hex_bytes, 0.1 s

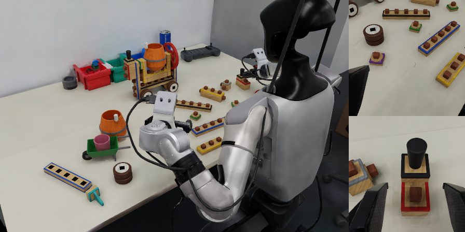R 314 550 1114, -38 52 77, 90 1 44, 46. L -3 456 640, 26 36 90, 96 -1 -28, 82. Camera 625, 0 57 82, 100 0 0

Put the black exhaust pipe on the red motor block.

80E80D88380080D803723800800800800800800000
